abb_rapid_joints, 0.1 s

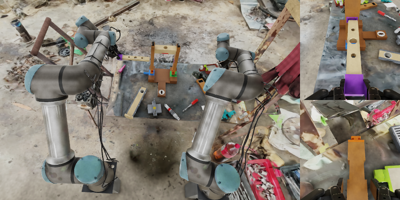R joints 74 -39 58 -103 -114 -75, 752 -496 53, -20 -36 -91, -87 50 -1, 52. L joints 91 -50 64 -102 -127 272, 747 295 186, -1 -60 -80, -100 1 0, 36. Camera -135 47 1015, 54 1 -84, 6 -100 2
T_ROB_R: MoveAbsJ [73.8,-39.1,57.9,-103.1,-113.9,-74.9], vmax, fine, tool0;
T_ROB_R: g_MoveTo 52.4;
T_ROB_L: MoveAbsJ [91.1,-50.4,63.9,-102.1,-126.8,272.1], vmax, fine, tool0;
T_ROB_L: g_MoveTo 36.4;

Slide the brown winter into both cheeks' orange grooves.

T_ROB_R: MoveAbsJ [73.3,-38.6,59.4,-105.1,-113.9,-75.4], vmax, fine, tool0;
T_ROB_R: g_MoveTo 51.8;
T_ROB_L: g_MoveTo 0.3;
